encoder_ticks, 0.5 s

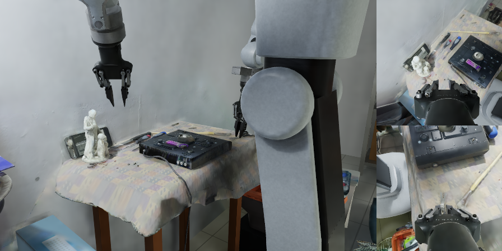R joints 27 39 -127 106 53 -14 -5, 287 -265 13, 6 25 -97, 97 -22 0, 16. L joints -56 -37 130 -120 -96 20 -6, 399 182 190, 27 -32 -91, -76 -65 0, 28. Camera -238 682 352, 60 -75 -27, -78 -63 0
2351,2492,600,3250,2655,1889,1996,16,1414,1624,3532,688,956,2275,1983,28

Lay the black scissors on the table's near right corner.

2350,2488,606,3250,2648,1886,1989,31,1414,1624,3532,688,956,2275,1983,28
